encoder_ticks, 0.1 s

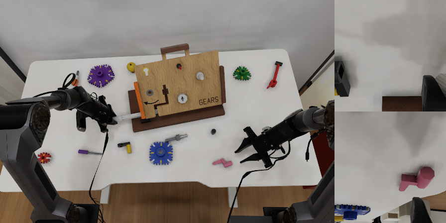R joints -10 121 -43 46 51 17, 210 -220 59, -26 61 -75, -92 -39 0, 30. L joints 2 121 -61 -26 32 -78, 355 261 46, 5 -27 -96, 98 21 0, 22. Camera 14 -10 873, 41 6 -91, 2 -100 -6
1938,3420,1564,2571,2626,2238,30,2072,3430,1356,1757,2409,1157,22

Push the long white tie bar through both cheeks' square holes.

1938,3420,1564,2571,2626,2238,29,2049,3437,1345,1764,2405,1140,0
